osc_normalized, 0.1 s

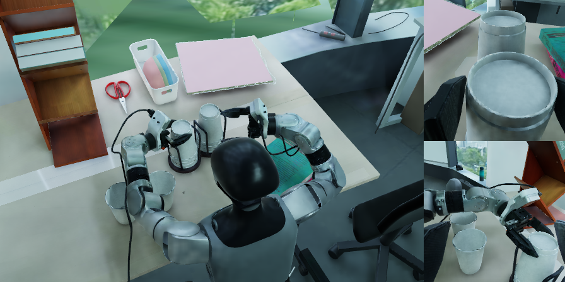R 271 -68 281, 37 93 -1, 93 -37 8, 83. L 412 4 158, 27 -94 -21, -96 -28 2, 64. Camera -391 246 1117, 58 -25 -77, -38 -92 1

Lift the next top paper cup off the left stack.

[0.000, 0.000, 0.000, 0.000, 0.000, 0.000, -0.99, 0.002, 0.000, 0.004, 0.002, -0.002, 0.004, -0.13]
